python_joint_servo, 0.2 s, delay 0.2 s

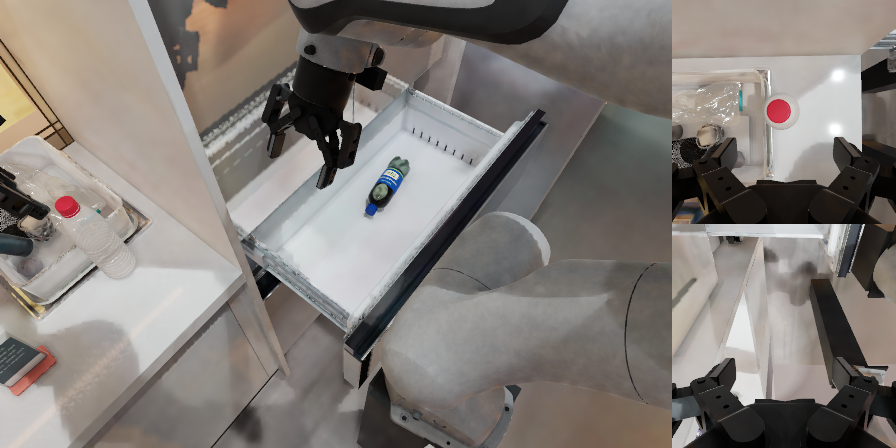R joints -1 -43 -23 -152 13 101 24, 292 -289 605, 0 50 -87, -100 0 0, 85. L joints -12 13 -9 -103 -12 121 31, 588 -20 581, 2 -24 -97, -100 1 -2, 85. Camera -10 -4 1098, 34 -42 -84, -78 -62 -1
right.servo_j([-0.014, -0.756, -0.408, -2.650, 0.224, 1.771, 0.423])
right.gripper.move(0.085)
left.servo_j([-0.211, 0.221, -0.163, -1.790, -0.217, 2.105, 0.533])
left.gripper.move(0.085)

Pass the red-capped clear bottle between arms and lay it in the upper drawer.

left.servo_j([-0.209, 0.241, -0.169, -1.771, -0.238, 2.094, 0.524])
